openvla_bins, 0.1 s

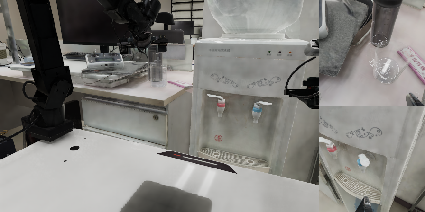R 309 -21 462, -5 4 100, 100 0 5, 0. L -57 -196 790, -1 18 98, 100 -6 2, 87. Camera 230, 0 -94 -33

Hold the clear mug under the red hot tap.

128 128 128 128 128 128 0 136 132 136 128 123 129 254
